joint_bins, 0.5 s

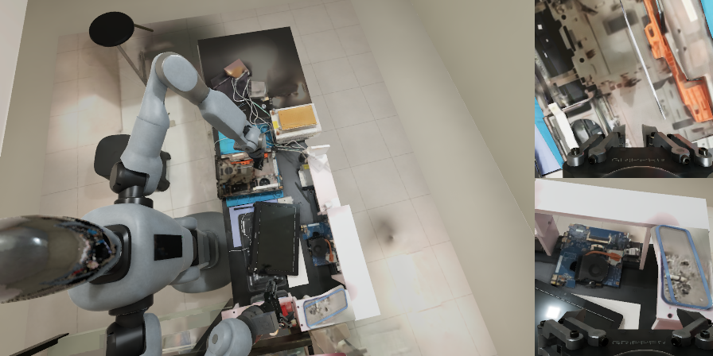R joints -105 -21 76 136 148 -28 56, 428 -217 305, 58 9 -81, 16 -99 1, 102. L joints 116 40 -34 -107 61 -30 4, 409 347 66, 10 -8 -99, 38 93 -3, 19. Camera 383 -48 1165, 4 29 -96, 99 -16 0

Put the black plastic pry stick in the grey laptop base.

128 128 128 128 128 128 128 255 152 151 115 158 172 146 77 51
